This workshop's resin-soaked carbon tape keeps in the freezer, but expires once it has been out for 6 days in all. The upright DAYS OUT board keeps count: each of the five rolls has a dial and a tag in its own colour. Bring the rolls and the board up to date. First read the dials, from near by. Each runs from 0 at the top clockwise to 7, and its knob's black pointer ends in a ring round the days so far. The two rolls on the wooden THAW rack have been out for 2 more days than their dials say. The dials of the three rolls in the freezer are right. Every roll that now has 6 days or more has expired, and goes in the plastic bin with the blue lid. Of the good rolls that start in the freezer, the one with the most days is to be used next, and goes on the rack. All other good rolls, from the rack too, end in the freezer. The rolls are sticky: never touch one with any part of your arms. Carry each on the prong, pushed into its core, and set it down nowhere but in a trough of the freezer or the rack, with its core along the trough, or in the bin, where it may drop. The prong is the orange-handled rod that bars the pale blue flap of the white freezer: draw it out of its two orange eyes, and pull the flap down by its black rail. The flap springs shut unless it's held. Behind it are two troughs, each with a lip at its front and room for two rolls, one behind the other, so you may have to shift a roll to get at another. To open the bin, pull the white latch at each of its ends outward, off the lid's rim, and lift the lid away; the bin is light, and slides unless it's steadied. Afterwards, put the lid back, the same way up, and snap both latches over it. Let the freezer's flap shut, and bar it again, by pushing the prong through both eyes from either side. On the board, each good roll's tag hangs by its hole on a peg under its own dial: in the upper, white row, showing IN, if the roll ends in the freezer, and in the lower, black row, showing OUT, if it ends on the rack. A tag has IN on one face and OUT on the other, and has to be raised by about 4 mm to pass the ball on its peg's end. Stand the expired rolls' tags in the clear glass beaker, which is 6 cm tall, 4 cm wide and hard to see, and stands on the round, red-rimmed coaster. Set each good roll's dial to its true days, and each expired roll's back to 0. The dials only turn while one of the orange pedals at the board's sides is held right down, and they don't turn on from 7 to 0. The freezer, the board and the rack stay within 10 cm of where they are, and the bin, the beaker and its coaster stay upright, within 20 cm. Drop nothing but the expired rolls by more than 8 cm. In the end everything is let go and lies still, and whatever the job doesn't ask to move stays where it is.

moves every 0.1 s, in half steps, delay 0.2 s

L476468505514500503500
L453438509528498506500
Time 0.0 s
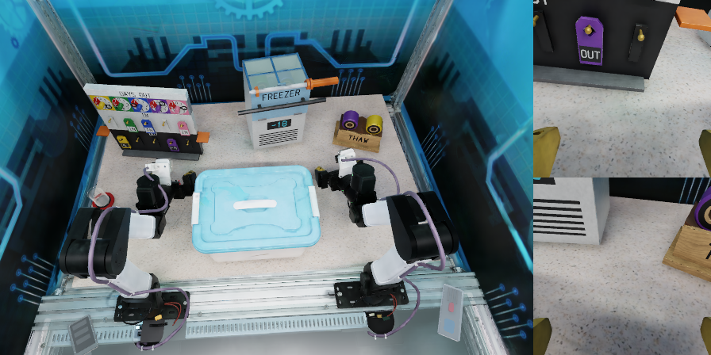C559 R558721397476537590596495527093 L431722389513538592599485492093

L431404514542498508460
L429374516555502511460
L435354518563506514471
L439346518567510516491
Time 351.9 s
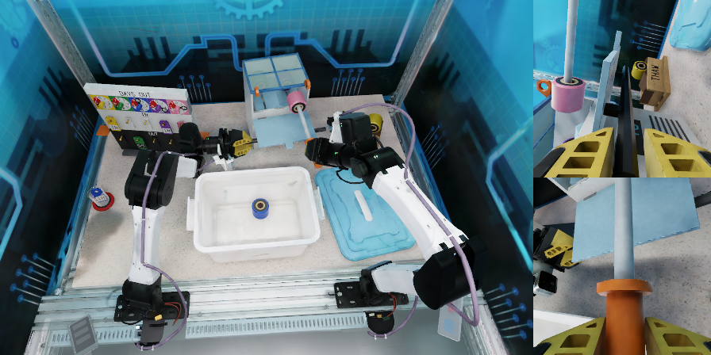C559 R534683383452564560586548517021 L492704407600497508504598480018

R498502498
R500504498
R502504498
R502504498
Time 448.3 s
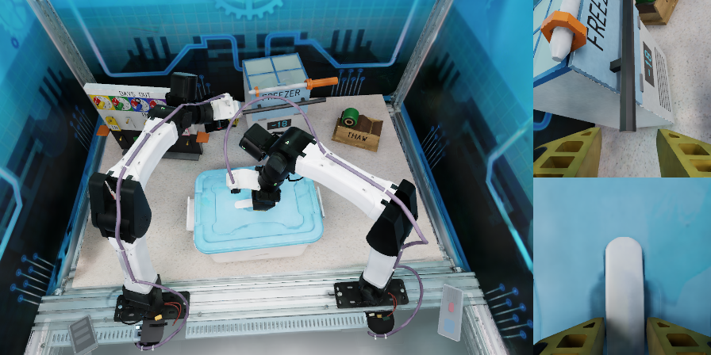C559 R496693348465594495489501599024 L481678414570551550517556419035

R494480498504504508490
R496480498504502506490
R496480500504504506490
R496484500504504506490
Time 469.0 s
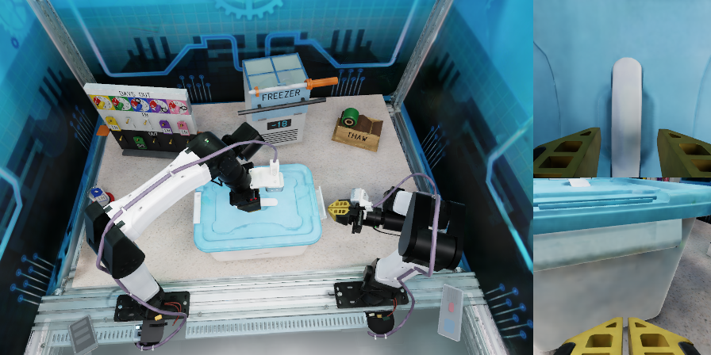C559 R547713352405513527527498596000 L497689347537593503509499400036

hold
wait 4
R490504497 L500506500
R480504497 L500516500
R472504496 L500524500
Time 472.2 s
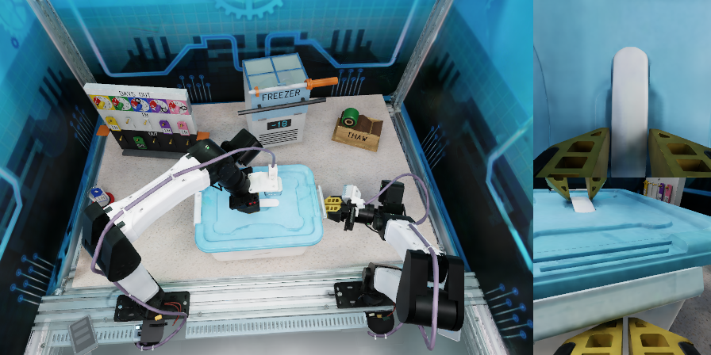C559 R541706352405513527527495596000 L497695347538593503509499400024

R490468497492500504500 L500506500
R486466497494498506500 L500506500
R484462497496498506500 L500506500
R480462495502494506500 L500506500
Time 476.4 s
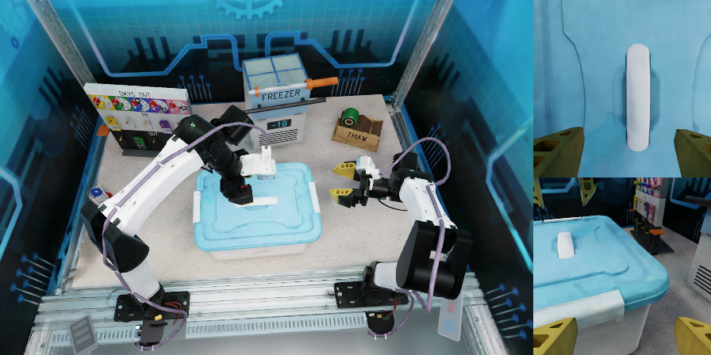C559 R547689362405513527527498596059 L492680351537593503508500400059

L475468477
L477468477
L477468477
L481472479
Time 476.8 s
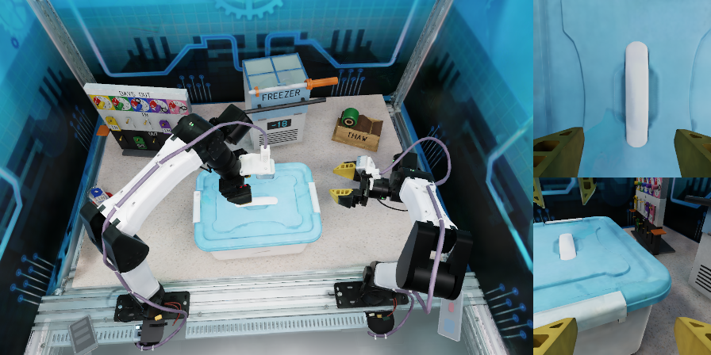C559 R547689362405513527527500596059 L491680351537593503508500400059

L483480479
L487484483
L491488489
L496492496
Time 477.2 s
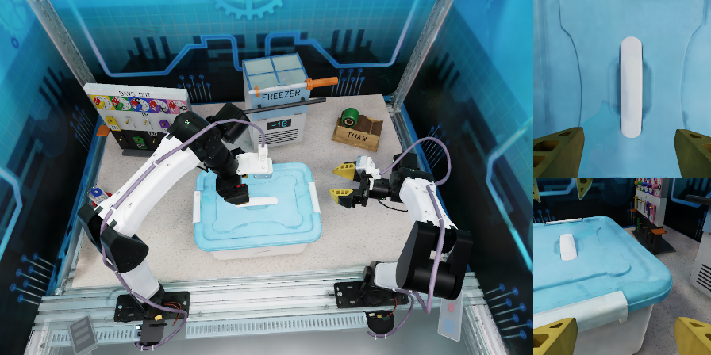C559 R547689362404513527527500596059 L490677349536593501508499400059

hold
hold
hold
hold
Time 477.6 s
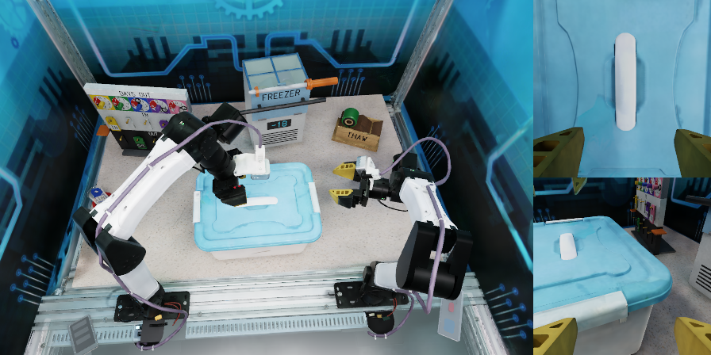C559 R547689362404513527527499596059 L489676348537593502508499400059

hold
hold
hold
hold
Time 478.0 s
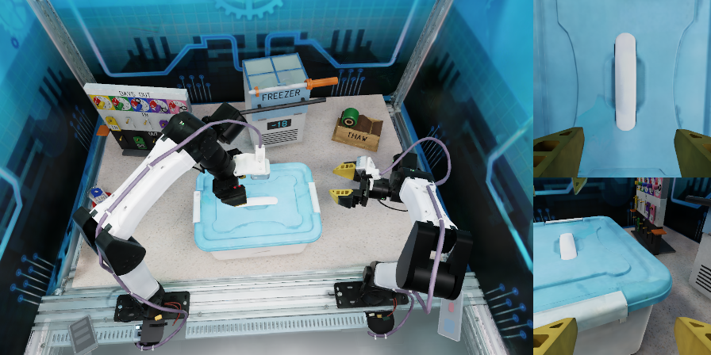C559 R547689362404513527527499596059 L489676348537593502508499400059

hold
hold
hold
hold
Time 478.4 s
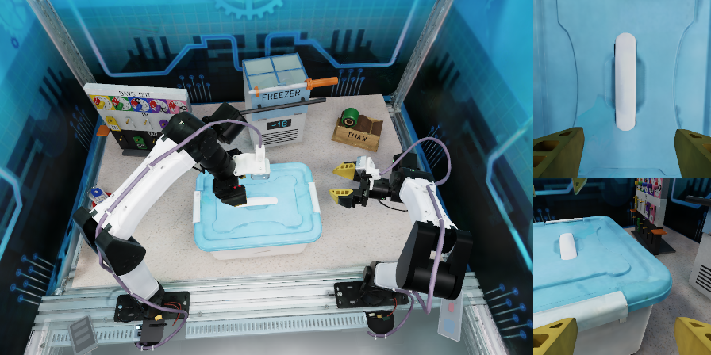C559 R547689362404513527527499596059 L489676348537593502508499400059

hold
hold
hold
hold
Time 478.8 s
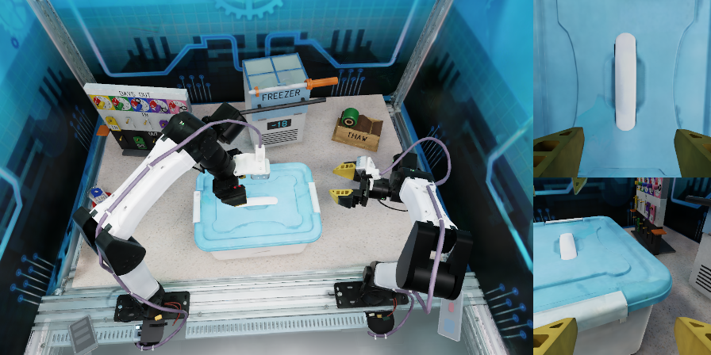C559 R547689362404513527527499596059 L489676348537593502508499400059

done
